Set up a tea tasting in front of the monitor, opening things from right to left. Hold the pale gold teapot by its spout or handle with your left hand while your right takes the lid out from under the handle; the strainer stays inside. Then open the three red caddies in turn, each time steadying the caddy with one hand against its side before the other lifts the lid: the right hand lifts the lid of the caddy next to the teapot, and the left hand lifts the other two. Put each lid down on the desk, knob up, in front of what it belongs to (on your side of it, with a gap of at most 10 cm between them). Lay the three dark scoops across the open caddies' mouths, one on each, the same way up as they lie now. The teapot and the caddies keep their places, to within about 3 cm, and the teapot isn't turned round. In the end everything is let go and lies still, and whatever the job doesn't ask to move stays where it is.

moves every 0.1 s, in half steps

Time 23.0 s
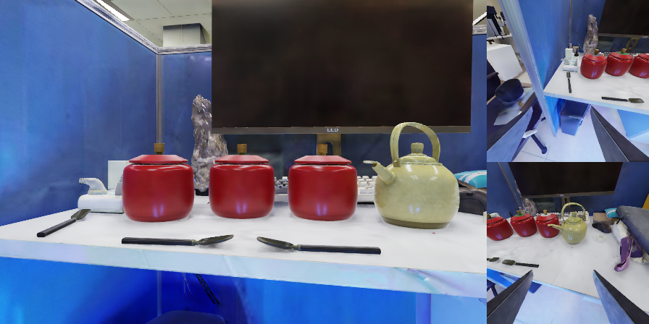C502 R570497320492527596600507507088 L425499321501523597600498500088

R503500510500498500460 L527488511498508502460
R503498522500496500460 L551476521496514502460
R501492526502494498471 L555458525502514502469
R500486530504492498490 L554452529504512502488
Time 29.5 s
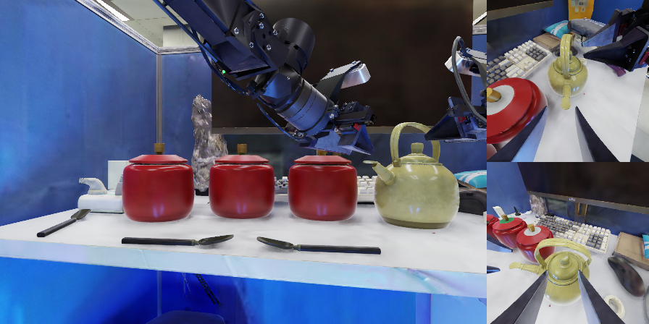C502 R577494377460534585591500542045 L547500371577549540545501411042

R484518535 L553540517
R488514535 L543546512
R490510533 L533534516
R493508524 L521522515
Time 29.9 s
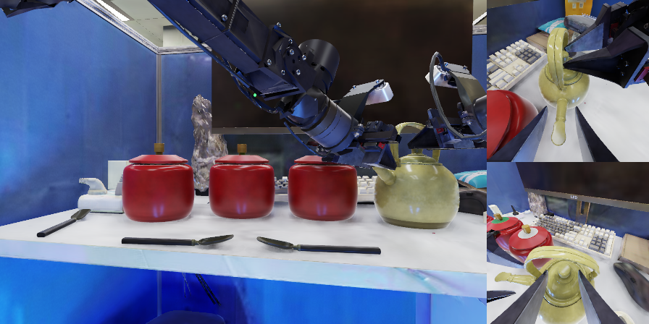C502 R574497383460535585591500543045 L556506373578550538544501410042

R495508518 L509518510
R495506518 L502512504
R497504514 L500508502498498500466
R498502508 L500508502498498500466
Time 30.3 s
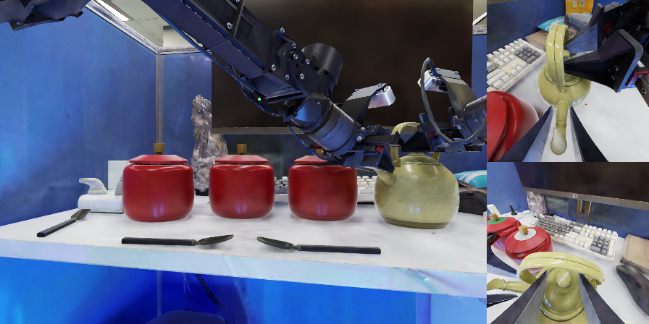C502 R573498385460535585591500542045 L557507374577550538544501410024

R500500504500502502463 L500508502498498500481
R502502502500500502463 L500508504500498502489
R502502502500500502478 L498508504500498502489
R500502500500500500490 L498508502500498500489
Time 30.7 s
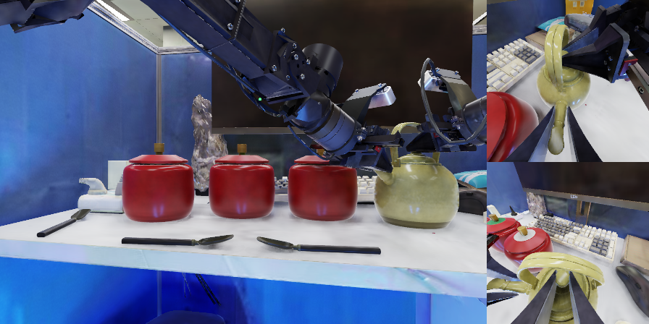C502 R573498386460534585591500542019 L557507374578550538544500410020

R500502500500502500490 L498506502
R500502500500502500490 L498506500
R500494500 L498506500
R500488500 L498506500
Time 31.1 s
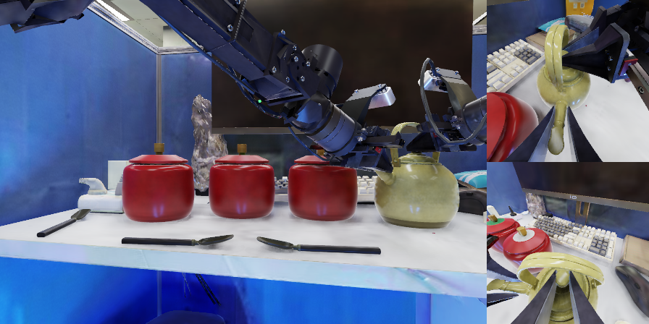C502 R573497386461534585591500542019 L557507374578549539544500410020

R500484498 L498506500
R498480498 L498506500
R498476500 L498504500
R498474500 L498504500
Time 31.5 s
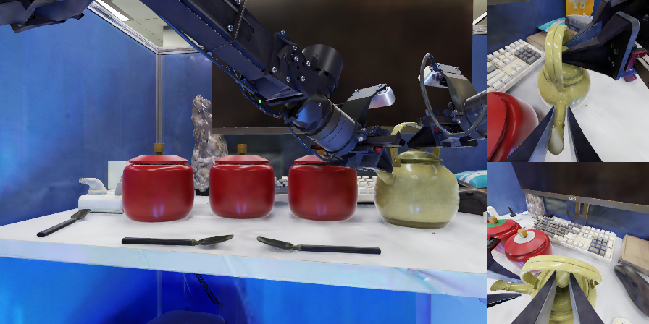C502 R574496385461535585591501541019 L557507374578549539545500411020

R498478500 L498504500
R498484500 L498504500
R498490500 L498504500
R498490500 L498504500
R498488502 L498504500
R498488502 L498504500
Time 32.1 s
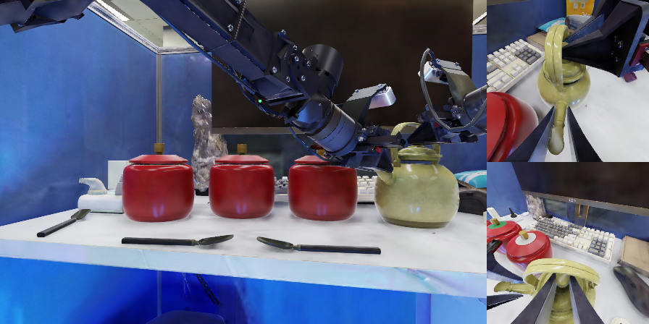C502 R574494386461535585591501541019 L557507374578549539545500411020

R498490500 L498504500
R498496500 L498504500
hold
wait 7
R513500473
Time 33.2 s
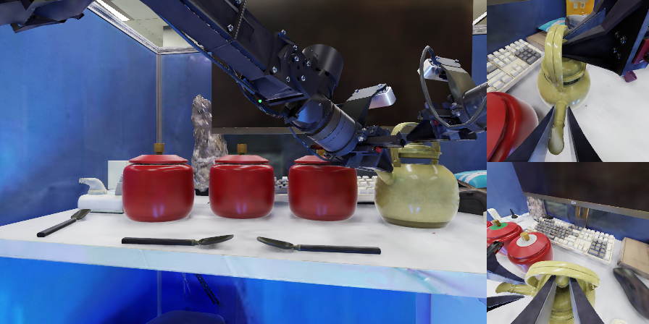C502 R573493385461534585591501542019 L557507374578549539545500411020

R525500445
R529498440
R511490441500496500490
R490484434500492500490
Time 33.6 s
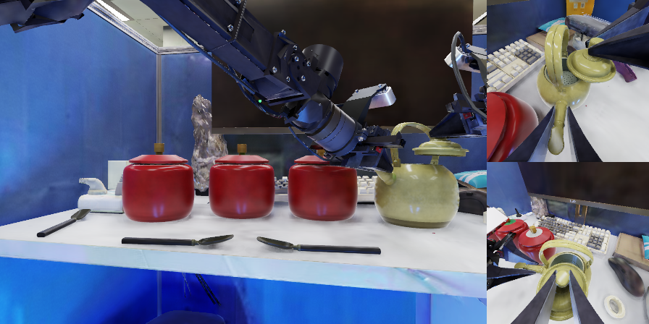C502 R576491374460533585591501542019 L557507374578549539545500411020

R484484433498490500490
R476504435498490498490
R468524436496490498490
R464534436496490500490
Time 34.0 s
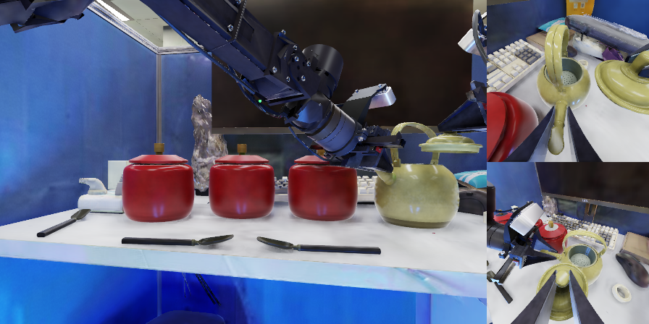C502 R571491361455534582588501548019 L557507374578549539545500411020

R476520461498494500490
R482532471500494500490
R482552471502492498490
R478568465500490498490
